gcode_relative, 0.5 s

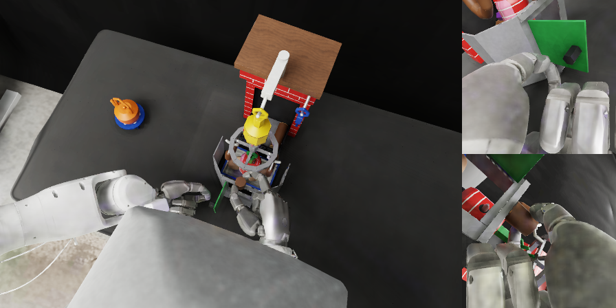R 371 18 140, 48 80 -35, -86 51 -1, 24, tips -45 -82 194, -44 -112 195, -22 -77 96, -3 -81 91, 17 -87 82. L 343 88 70, 46 -89 2, -37 -21 -90, 0, tips -34 98 185, -35 103 186, -17 82 97, 2 84 90, 22 86 82. Camera 197 -12 875, 30 9 -95, 28 -96 0

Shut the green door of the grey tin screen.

T1 G91 G1 X0.0 Y0.0 Z0.0 A0.0 B0.0 C0.0 S0.0
T2 G91 G1 X-3.6 Y-37.5 Z-0.4 A0.2 B0.2 C6.1 S0.0
